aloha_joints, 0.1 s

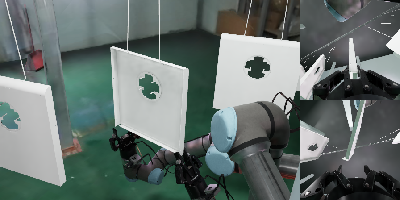R joints 89 8 28 -123 82 -28, 855 -104 751, 5 13 99, -49 -86 14, 80. L joints 47 -32 124 -152 74 25, 550 16 789, 54 -13 83, -24 -97 0, 31. Camera 264 882 1495, 37 -80 -48, -90 -43 0
[0.816, -0.562, 2.161, -2.653, 1.294, 0.439, 0.35, 1.546, 0.139, 0.492, -2.152, 1.435, -0.488, 0.91]

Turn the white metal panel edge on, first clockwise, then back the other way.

[0.707, -0.573, 2.150, -2.680, 1.140, 0.689, 0.35, 1.433, 0.174, 0.524, -2.178, 1.235, -0.609, 1.00]
